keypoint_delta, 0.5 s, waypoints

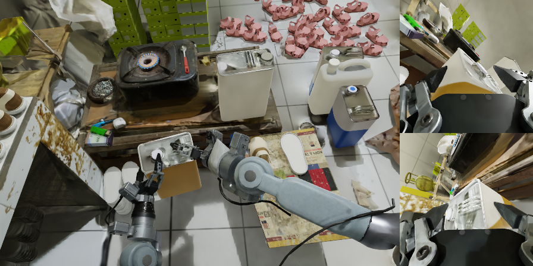R -128 766 435, -68 47 56, 64 75 15, 101. L -230 766 400, 2 -4 100, 70 -72 -4, 101. Camera 1166, -8 84 53, 100 9 0

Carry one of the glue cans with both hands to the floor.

R468539488491480483475491496 L528549504516488489520490509
